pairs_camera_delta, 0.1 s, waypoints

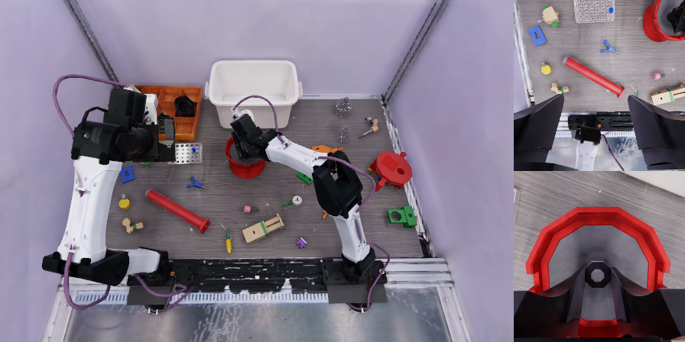R -39 -76 1055, -24 -19 95, 93 -31 17, 33. L -268 -43 763, -1 -9 100, 100 -1 1, 86. Camera 968, 0 -49 -87

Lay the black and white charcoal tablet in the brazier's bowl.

R: position x=+0 y=+1 z=+6 rotation rx=+0.3 ry=+0.1 rz=+0.3 grip=-16 | L: position x=+0 y=+1 z=+0 rotation rx=+0.1 ry=+0.1 rz=+0.0
